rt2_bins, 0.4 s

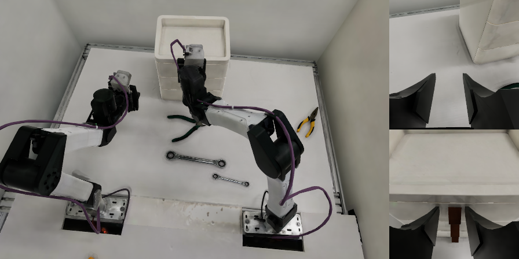R 477 23 230, 99 10 -13, 9 -100 -2, 41. L 404 240 151, 96 -16 -23, -17 -99 -1, 41. Camera -123 -25 896, 46 2 -89, 8 -100 2

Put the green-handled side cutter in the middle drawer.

0 125 127 128 127 129 127 138 129 128 128 127 127 128 138
